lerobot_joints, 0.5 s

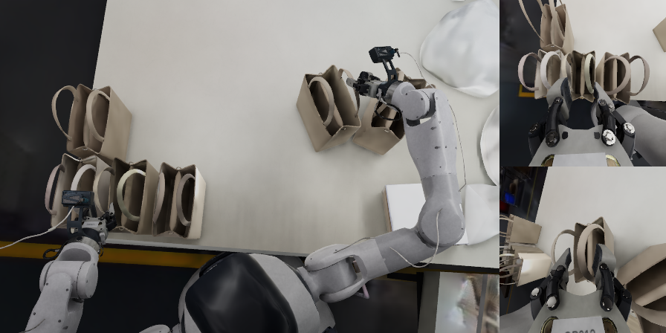R joints -82 24 74 -76 50 -13 52, 470 -562 349, 73 27 -62, -7 -88 -47, 41. L joints 75 22 -99 -130 -33 13 -45, 400 235 427, 67 -31 -67, -42 -91 0, 41. Camera 114 -61 1510, 20 -9 -97, -41 -91 0
{"right_j1.pos": -81.8, "right_j2.pos": 24.0, "right_j3.pos": 74.1, "right_j4.pos": -75.8, "right_j5.pos": 50.2, "right_j6.pos": -12.9, "right_j7.pos": 52.2, "right_grip.pos": 32, "left_j1.pos": 75.4, "left_j2.pos": 22.1, "left_j3.pos": -98.5, "left_j4.pos": -129.8, "left_j5.pos": -33.2, "left_j6.pos": 13.0, "left_j7.pos": -45.3, "left_grip.pos": 32}

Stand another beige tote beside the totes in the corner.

{"right_j1.pos": -81.1, "right_j2.pos": 23.8, "right_j3.pos": 73.0, "right_j4.pos": -76.6, "right_j5.pos": 50.0, "right_j6.pos": -12.7, "right_j7.pos": 51.5, "right_grip.pos": 0, "left_j1.pos": 75.4, "left_j2.pos": 22.1, "left_j3.pos": -98.5, "left_j4.pos": -129.8, "left_j5.pos": -33.2, "left_j6.pos": 13.0, "left_j7.pos": -45.3, "left_grip.pos": 32}
